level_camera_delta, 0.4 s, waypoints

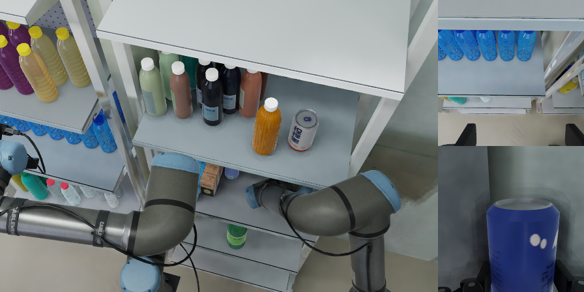R 308 1467 863, 30 78 55, 20 -61 76, 64. L -556 1094 603, 14 87 47, 97 -1 -25, 88. Camera 1505, 0 86 51, 100 0 0

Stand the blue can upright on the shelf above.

R473449454503495500460 L500500500
